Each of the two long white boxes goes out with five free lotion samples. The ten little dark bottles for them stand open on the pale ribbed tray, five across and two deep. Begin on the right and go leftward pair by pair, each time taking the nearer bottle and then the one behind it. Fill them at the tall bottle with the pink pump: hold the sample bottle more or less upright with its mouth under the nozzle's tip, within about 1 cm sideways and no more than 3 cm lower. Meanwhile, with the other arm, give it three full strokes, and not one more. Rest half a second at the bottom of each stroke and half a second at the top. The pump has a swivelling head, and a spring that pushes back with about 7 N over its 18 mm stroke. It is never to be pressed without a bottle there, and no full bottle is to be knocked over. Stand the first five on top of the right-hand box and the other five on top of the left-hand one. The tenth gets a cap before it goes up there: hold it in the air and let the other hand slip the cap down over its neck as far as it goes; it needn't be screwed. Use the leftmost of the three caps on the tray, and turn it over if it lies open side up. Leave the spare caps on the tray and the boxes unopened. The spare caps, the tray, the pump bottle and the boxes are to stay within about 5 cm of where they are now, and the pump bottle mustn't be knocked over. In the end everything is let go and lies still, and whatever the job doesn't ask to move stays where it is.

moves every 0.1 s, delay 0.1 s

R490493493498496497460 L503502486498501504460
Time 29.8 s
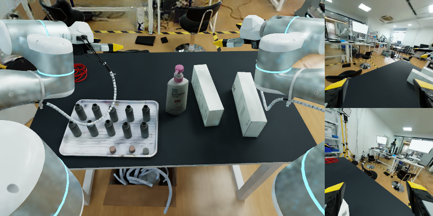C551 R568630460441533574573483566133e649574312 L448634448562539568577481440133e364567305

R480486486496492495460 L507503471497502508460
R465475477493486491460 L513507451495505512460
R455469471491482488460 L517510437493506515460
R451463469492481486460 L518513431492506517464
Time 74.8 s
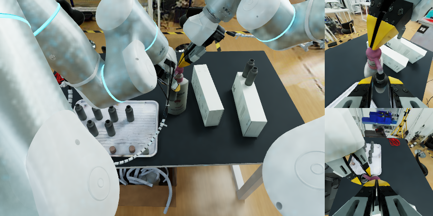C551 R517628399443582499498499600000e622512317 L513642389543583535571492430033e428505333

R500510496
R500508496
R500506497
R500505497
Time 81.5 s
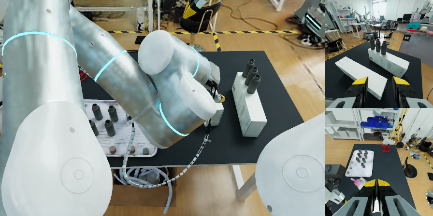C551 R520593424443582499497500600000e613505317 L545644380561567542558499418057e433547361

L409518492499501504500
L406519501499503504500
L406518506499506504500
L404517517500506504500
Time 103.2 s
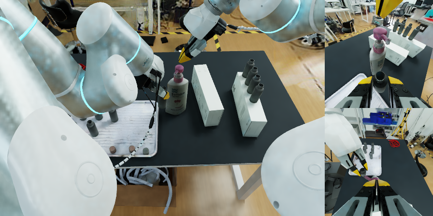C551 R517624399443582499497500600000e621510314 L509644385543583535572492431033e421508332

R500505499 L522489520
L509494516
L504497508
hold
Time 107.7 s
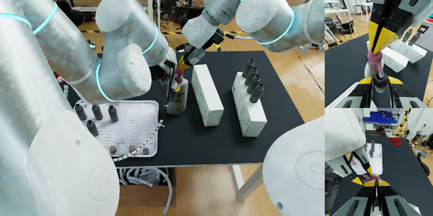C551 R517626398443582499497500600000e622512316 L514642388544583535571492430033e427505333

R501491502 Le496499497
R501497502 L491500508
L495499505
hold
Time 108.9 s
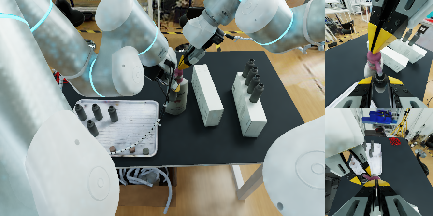C551 R517629399443582499498499600000e621513318 L513642389543583536572493431033e427505332

R500507496
R500505496
R500504496
R500504496
R500504496
R500504496
R500504496
R500504496
R500504496
R500504496
R500497496
R500489496
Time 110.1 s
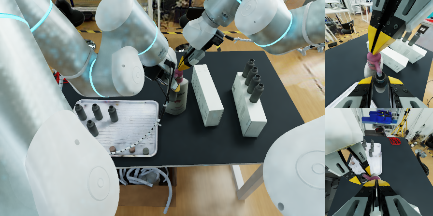C551 R517630398443582499497500600000e621513317 L513642389543583536572492431033e427505332

R500485500
R500485502
R500492501
R500497500
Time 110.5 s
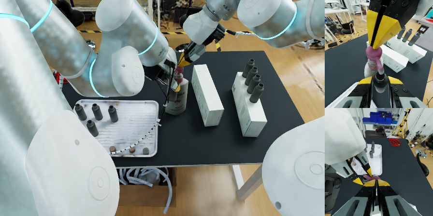C551 R517624399443582499497500600000e621511315 L513642389543583536572492431033e426505332

hold
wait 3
R500484504 L503499486505502497490
R501468507 L507497471510504494490
R504452530 L532506464512506491490
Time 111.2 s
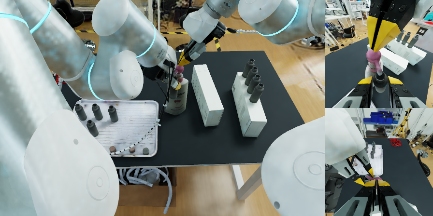C551 R517619399443582497497501600000e620509314 L515638387548576543570497428033e429509337

R506447545 L555510472514507490490
R507447555 L571517476508507493490e562556562
R506451554 L578517479504506496490
R505464542 L573509478499505496490
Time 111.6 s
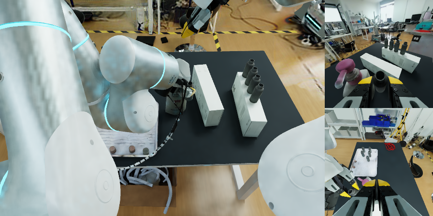C551 R519598418443582498497501600000e616506315 L537640385555563555566507425033e443526354

R503474531 L564506474494504496490
R501488515 L551500484496502498490e519545522
R500496506 L549498487497502498490e520547521
L566499485495501498490
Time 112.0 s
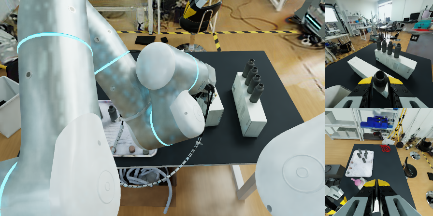C551 R520592424443582499497500600000e613505317 L552642382554566552565506425032e455548364

L577499488495500500490
L578496486495501497490e548602516
L569498485494500494490
L554506487493499496490
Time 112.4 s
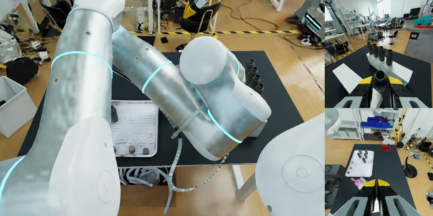C551 R520593424443582499497500600000e613505317 L572640382553568552565507424032e467572368

L546510489493499498490
L548513492494498498490e547552483
L549519493494498500490e550538479
L532525495496499503490
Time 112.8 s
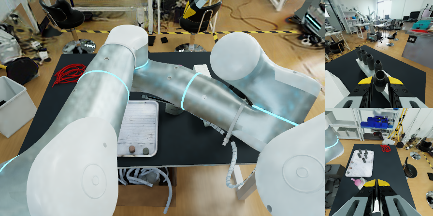C551 R520593424443582499497500600000e613505317 L590641382554569549565503424032e481594365

L519525493497499503490
L509517495
L505513497
L502509498e499498500
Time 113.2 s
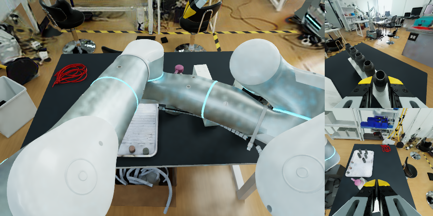C551 R520593424443582499497500600000e613505317 L595648380552571548566502425032e489599361

L500506498e498497501
L498502500
L498501500
hold
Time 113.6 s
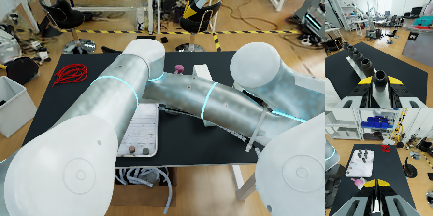C551 R520593424443582499497500600000e613505317 L595649380552571548566502425032e489599361

hold
hold
L500501499500500500515
L500501500500500500515
L500501500500500500511
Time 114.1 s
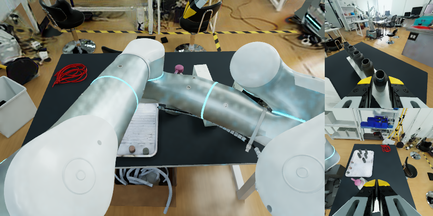C551 R520593424443582499497500600000e613505317 L595649380552571548566502425045e489599362

hold
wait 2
L488494491
L475487482
L455484483
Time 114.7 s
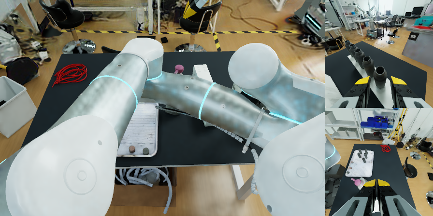C551 R520593424443582499497500600000e613505317 L590648376551572548567502426046e484594363

L440484488
L428488500503504500500e426412519
L423490508504506500500e420399508
L409498517505504504512
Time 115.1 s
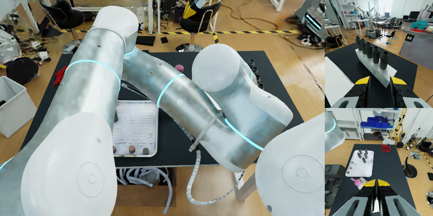C551 R520593424443582499497500600000e613505317 L571644371558569544563496423046e464573367

L404504518504502505512
L406505517503501504506
L404508518502500505500e419449468
L403512519501501505500e411465461
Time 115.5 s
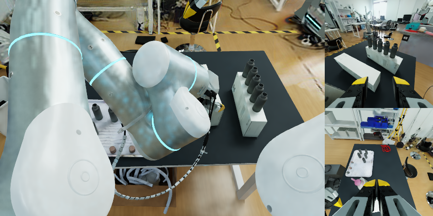C551 R520593424443582499497500600000e613505317 L540644373562568540556498417057e429545358

L406514516500502504500
L402517520500504505500
L405515520500507504500
L404512524501507502500
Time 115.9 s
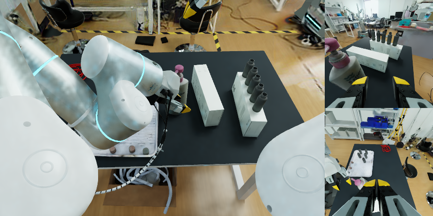C551 R520593424443582499497500600000e613505317 L515649374565570530543499410057e400538339

L405508525501507501500
L405507526501506501500
L407506526502506501500
L410506525502507501500e469500424
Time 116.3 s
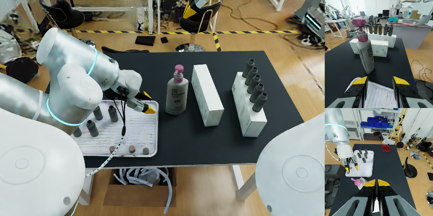C551 R520593424443582499497500600000e613505317 L482655377570571513521498402057e374536305

L412508524502507502500e479501439
L412510525503507502500
L417511521502508502500
L435509517501506501500
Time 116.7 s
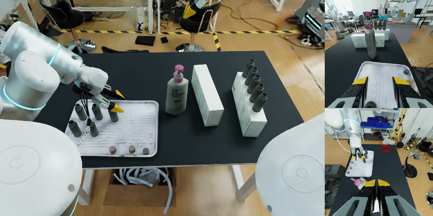C551 R520593424443582499497500600000e613505317 L457658381570571503505499400057e368535290

L450507516501503502500
L474504509
L489502505
L498501501
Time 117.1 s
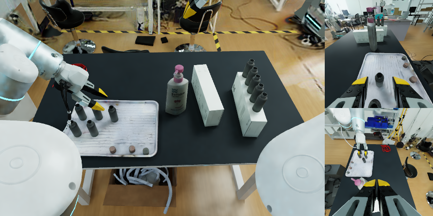C551 R520593424443582499497500600000e613505317 L445660385569572502503500400057e367536287

hold
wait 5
L506512501500493499500
L511525501500487499500
L520532493498489499500
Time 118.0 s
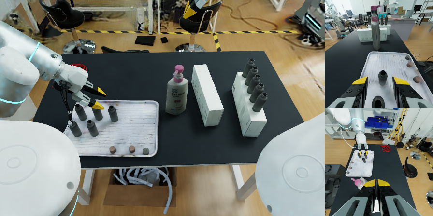C551 R520593424443582499497500600000e613505317 L445666387568572512516502401057e366540288

L522531491498493499500
L520525494
L517522495
L510513498499501500460
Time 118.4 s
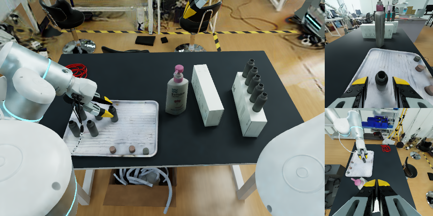C551 R520593424443582499497500600000e613505317 L451674386568572514520501402057e364547292

L504506499499500500460
L500501501500500500471
L500500501500500500480
L500500500500500500480
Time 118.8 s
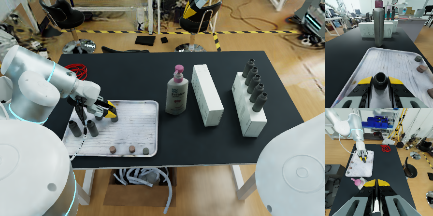C551 R520593424443582499497500600000e613505317 L452676386568572514520500402034e364548294

L500500500500500500480
R498509490 L510489500
R497518480 L521477500
R496531463 L540464499
R495536455 L554458498
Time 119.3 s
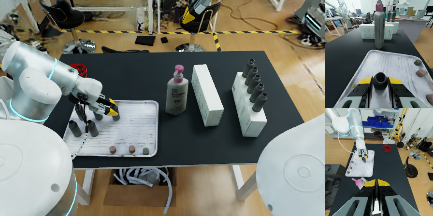C551 R519599418443582500498499600000e616506315 L458669386568572515522499402034e367544297

R495537454 L565459496499494502490
R495533460 L569463496497486503490
R496527471 L579470488495484503490
R497523479 L582475486493481504490
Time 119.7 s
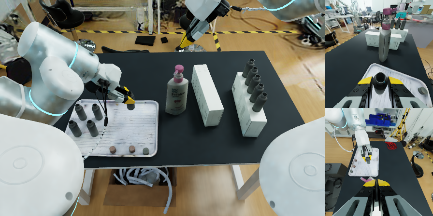C551 R517613402443582499497499600000e620508312 L481652389557576530551496414034e386527314

R499522487 L584478483492482505490
R499524490 L585479481493483505490
R499525493 L571482485495488504490
R498524495 L559484490497493503490
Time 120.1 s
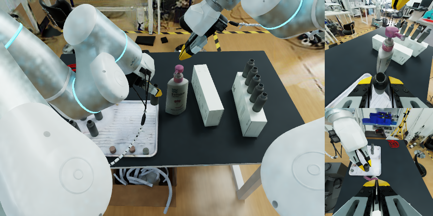C551 R517622399443582499497499600000e621510313 L505645386542583537574492433034e416510331

R499514497 L539486504
R499505498 L525489514
L510494513
L503497507
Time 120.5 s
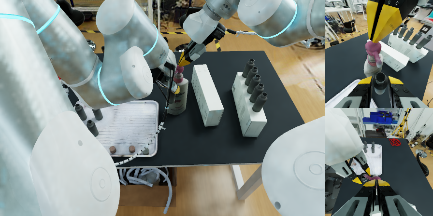C551 R517624399443582498497500600000e621511315 L513642389542583537574493433034e429505333

hold
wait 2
R499509498
R499518497
R500519494
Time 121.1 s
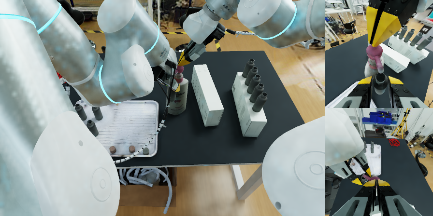C551 R517627400443582500498498600000e621512316 L513642389542583537574493433034e430505333

R500515494
R500510496
R500509496
R500506496
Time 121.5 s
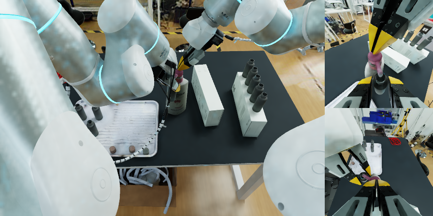C551 R516630399442582500498499600000e622513318 L513642389542583537574493433034e430505333

R501505496
R501505496
R501505496
R501505495
R501505495
R501497495
R501490495
R500485499
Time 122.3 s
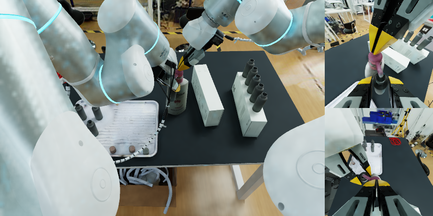C551 R517628398443582499497500600000e622513317 L513642389542583537574493433034e430505333

R501484502
R501491501
R501497501
hold
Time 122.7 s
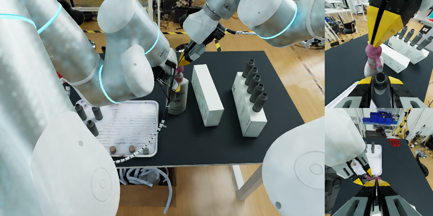C551 R517624399443582499497499600000e622511315 L513642389542583537574493433034e430505333

hold
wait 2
R500508498
R500517497
R500519495
